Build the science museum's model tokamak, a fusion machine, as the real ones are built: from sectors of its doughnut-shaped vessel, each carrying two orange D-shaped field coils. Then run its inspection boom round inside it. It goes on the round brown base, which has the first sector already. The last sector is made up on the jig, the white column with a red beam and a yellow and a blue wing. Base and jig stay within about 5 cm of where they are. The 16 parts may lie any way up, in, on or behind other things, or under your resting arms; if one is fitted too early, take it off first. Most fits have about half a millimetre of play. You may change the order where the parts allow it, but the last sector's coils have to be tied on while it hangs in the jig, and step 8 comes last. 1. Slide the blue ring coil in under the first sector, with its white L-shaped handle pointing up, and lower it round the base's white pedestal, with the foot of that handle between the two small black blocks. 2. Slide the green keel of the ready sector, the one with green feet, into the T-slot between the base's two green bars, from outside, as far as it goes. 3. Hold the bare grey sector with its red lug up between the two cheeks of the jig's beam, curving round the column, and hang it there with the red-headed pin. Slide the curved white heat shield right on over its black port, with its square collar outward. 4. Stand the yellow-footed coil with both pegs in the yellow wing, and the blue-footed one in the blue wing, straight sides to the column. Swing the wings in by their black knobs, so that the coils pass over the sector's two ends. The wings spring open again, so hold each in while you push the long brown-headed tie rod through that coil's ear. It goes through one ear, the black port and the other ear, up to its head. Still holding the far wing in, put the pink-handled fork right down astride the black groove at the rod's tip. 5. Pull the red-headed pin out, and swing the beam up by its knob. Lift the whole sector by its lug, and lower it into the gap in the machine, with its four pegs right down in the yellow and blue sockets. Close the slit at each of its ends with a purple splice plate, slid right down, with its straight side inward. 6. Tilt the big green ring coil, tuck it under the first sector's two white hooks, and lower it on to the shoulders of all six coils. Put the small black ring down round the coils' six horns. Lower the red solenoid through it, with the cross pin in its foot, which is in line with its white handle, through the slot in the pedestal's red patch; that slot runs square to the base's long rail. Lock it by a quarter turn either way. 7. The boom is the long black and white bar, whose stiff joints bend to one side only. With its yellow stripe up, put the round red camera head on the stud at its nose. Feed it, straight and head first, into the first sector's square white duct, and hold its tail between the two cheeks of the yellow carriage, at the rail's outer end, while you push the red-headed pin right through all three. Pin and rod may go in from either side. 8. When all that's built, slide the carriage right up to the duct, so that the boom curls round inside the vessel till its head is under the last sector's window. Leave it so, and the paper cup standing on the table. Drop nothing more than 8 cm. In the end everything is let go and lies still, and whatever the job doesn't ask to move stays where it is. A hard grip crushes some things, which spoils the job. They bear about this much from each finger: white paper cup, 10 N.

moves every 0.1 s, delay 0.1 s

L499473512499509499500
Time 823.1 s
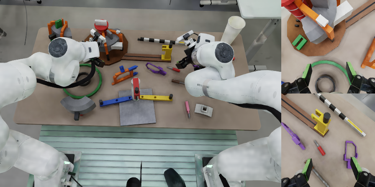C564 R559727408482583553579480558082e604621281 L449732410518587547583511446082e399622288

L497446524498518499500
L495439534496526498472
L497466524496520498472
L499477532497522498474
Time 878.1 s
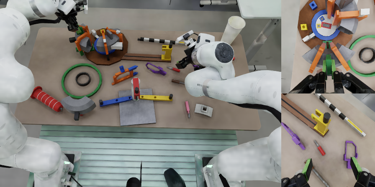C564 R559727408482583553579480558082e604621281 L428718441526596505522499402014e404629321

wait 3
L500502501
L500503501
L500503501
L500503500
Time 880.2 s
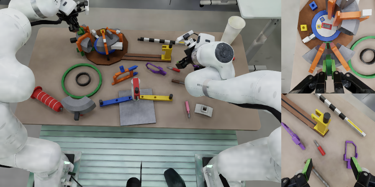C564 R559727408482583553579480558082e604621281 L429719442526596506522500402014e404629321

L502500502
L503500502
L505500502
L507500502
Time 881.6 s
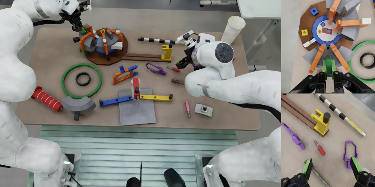C564 R559727408482583553579480558082e604621281 L433719443529595506522500403014e405630322

L508500502500500497490
L508500502500500497490
L506500502
L506500501501500498490
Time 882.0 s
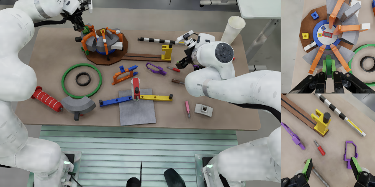C564 R559727408482583553579480558082e604621281 L436719443532594507522499403014e405630322

L507500502501500498490
L507500502
L506500501
L507500502500500498490
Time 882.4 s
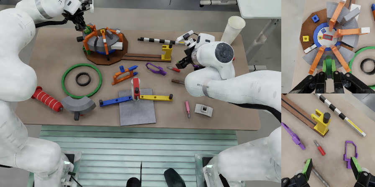C564 R559727408482583553579480558082e604621281 L437719444534594507522500403014e405630323

L507500502
L507500502
L508500502
L507500502
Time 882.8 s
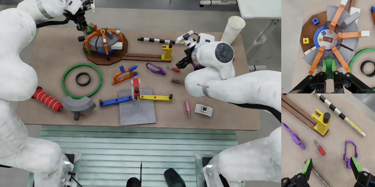C564 R559727408482583553579480558082e604621281 L440719444535593507522499403014e405630323

L504500501
hold
hold
hold
L500500500500500499524
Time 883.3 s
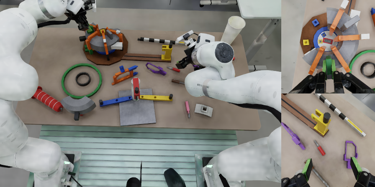C564 R559727408482583553579480558082e604621281 L441719445535593507522499403014e406630324

L500500500500500500524
L500500500500500500523
L500500500500500500515
L500500500500500500505
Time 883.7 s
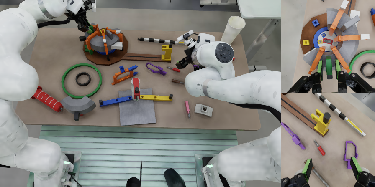C564 R559727408482583553579480558082e604621281 L441719445536593507522499403034e406630324

hold
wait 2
R483479490496502503500 L497490499
R466458480493503506500 L494480499
R449450470489504507500 L487467493499497501500
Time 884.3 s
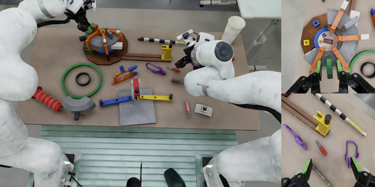C564 R554722406481584551581484557082e604621279 L441717445536593508522500403037e405630322

R449463468488505506500 L482463487498494502500
R445480470488506505489 L472469469496484505500
R441481469488507505489 L463478454493475507500
R441486466488507504482 L458483445493473508500
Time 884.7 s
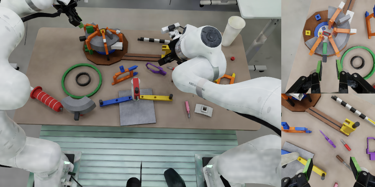C564 R532708393476589538586500552076e605622270 L431703437530595509539496408037e403626312

R440490467488507503491 L460481447494473507500
R440495467488508502484 L465484456494476507500
R439497467488508501492 L472488463495480506500
R439500467488508499486 L482493477496487504500
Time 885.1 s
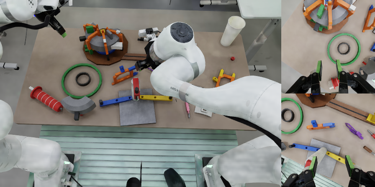C564 R508704378476594525590512541058e600622274 L416696417517598509570494429037e400622291

R440503468489508498493 L488495484498492503500
R440505468490509497491 L495498493499496501500
R440506468491509497500 L499500497
R440510467492509495500
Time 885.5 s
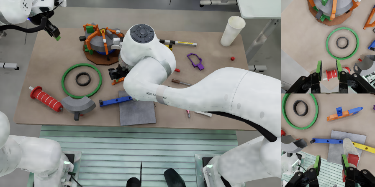C564 R483706364480597513595516527046e591622286 L411694411513599508578495437037e399622285

R441512469493509495500
R441516470494509494500
R441517470494509494500
R443521470495509493500
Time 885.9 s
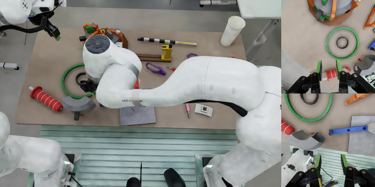C564 R459712350488599504598511513044e578629304 L411694411513599508578495437037e399622285

R445523472496510492500
R455523477498509493500
R462522482499507494500
R477515491500504497500
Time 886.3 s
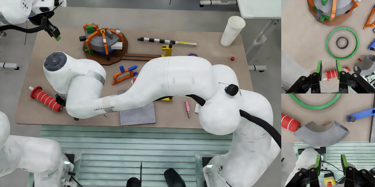C564 R438723338498600500600502500044e558643315 L412694411513599508578495437037e399622285

R485511495
R494504499
hold
hold
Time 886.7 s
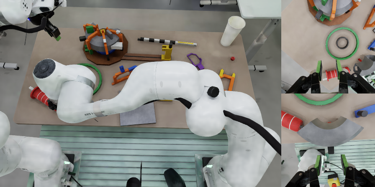C564 R433727335500600500600500498044e551649316 L412694411513599508578495437037e399622285

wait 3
R501511499
R501521499
R500525498500499500500
R500514499
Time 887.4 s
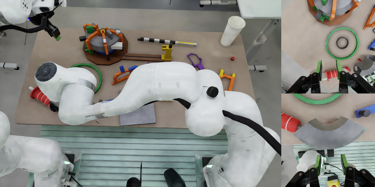C564 R433732335501600500600499498044e551649316 L412694411513599508578495437037e399622285

R500508500
R500509500
R500513500
R500510500
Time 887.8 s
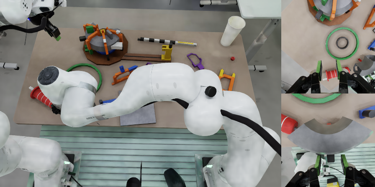C564 R433736335501600500600499499044e551650317 L412694411513599508578495437037e399622285

R500507500
R500504500
R500505500
R500506500
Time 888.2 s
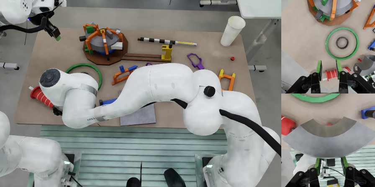C564 R433739335501600500600499499044e550651317 L412694411513599508578495437037e399622285

R500508500
R499505500
hold
R500499500500500500460
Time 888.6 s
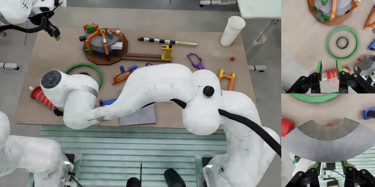C564 R433741335501600500600499499044e550651317 L412694411513599508578495437037e399622285

R500500500500500500460
R500500500500500500460
R500500500500500500466
R500500500500500500475
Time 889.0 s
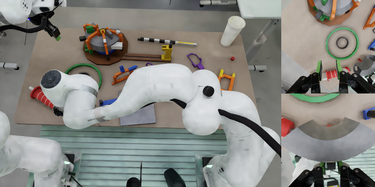C564 R433741335501600500600499499022e550651317 L412694411513599508578495437037e399622285

R500500500500500500480
R500500500500500500480
R500500500500500500480
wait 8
R500493500
R500485500
R502473501501498500490 L514494498487487498500
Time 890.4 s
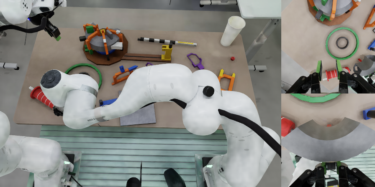C564 R433740335500600500600500499019e550651317 L412694411513599508578495437037e400623287

R504467502501497500490 L528487496474475496500
R517468517508485502490 L538481499468472496515
R529473531514474504490 L536480500469472496515
R540475541518468506490 L535480495470471496524
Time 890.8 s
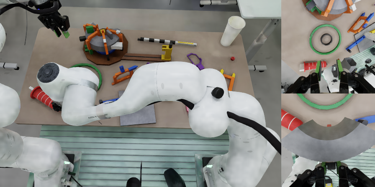C564 R436727340498600508599501515019e556645314 L423690409521596479593474473044e401624304

R541474542519466506490 L536478496470471496515
R540471543519466506490 L537481498470471496521
R540471542519466506490 L536481497470471495514
R540472541519466506490 L536480496470470495509
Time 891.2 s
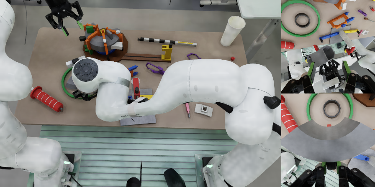C564 R452715358480593530580497560019e576629305 L438682407542578453591468528070e402629322

R536475536517469505490 L537480496470470496500
R524485523510481504490 L523489498483483498500
R519487519508483503490 L523490498483483497500
R515488516508484502490 L514493498489488500500
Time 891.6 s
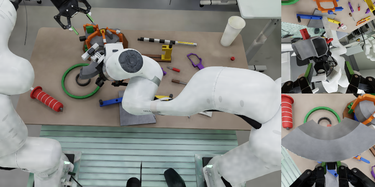C564 R464706372461584538552486584019e588623292 L451676406563557447573481566076e401631326

R520484521509483504490 L523490497483482496500
R519486518509483503490 L513495498488488500500
R517485519509483503490 L519491497486485497500
R520486521510483503490 L509497499492492500500
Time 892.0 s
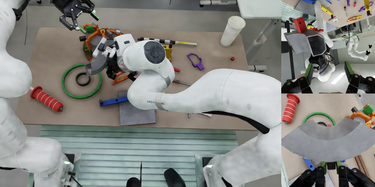C564 R471700381449577538531475592019e592622289 L458672406575544451557494582076e401630323

R517486518509483503490 L516493498488487498500
R519485519509482504490 L509498498492492500500
R520484520509482503490 L510497498494493498500
R513487513507486503490 L503499498497497500500
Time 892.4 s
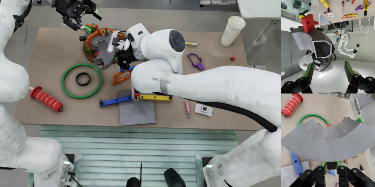C564 R479695389438570535511464593019e596621288 L462670405582537456546504589076e401628319

R515486517508484503490 L506498500495495500500
R512489513508486502490 L503499499497496501500
R512489513505489503490 L503499499
R504495504503494502490
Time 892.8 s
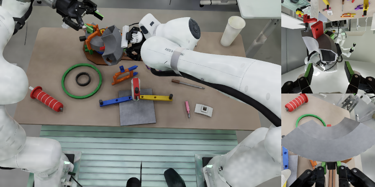C564 R485690396430565529494454589019e599621289 L464669405584534458542508591076e401628317

R499499499 L500502499
R498500498 L500502500
hold
hold
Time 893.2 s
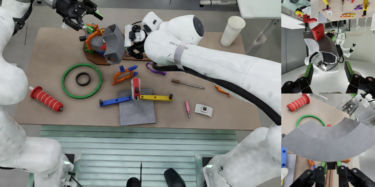C564 R485689396428564527491452587019e599621290 L464669405584534459541508591076e401627317

hold
hold
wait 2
L510504496
L517508493
